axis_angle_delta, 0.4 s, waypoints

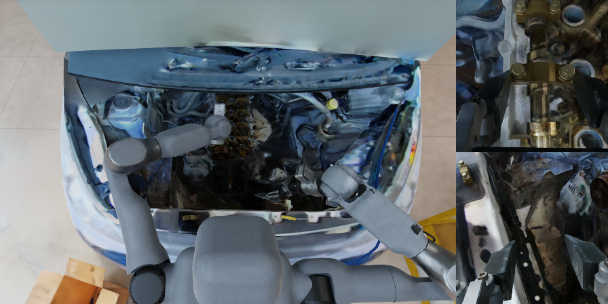R 314 -94 1038, 18 68 -71, 97 -25 0, 48. L 692 48 882, 61 -2 -79, -4 -100 0, 54. Camera -32 22 1986, 46 0 -89, 1 -100 1

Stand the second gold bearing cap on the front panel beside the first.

right position: 0.0 0.0 0.0; rotation: 0.91 0.38 0.19 0.1; gripper: 4.9
left position: -11.0 0.6 9.3; rotation: 0.00 -0.01 -1.00 27.9; gripper: 1.3
